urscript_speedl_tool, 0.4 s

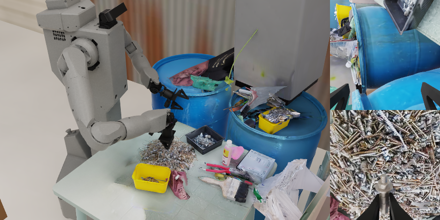R 12 1239 1440, 0 100 0, 36 0 93, 12. L 122 1154 1763, 87 37 -33, -35 93 14, 89. Camera 1317, 0 56 83, 100 0 0

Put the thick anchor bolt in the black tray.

speedl(in_tool([0.001, 0.000, 0.002, 0.00, 0.00, 0.00]), a=5) # right
rq_move(236) # right
speedl(in_tool([0.000, 0.000, 0.000, 0.00, 0.00, 0.00]), a=5) # left
rq_move(3) # left
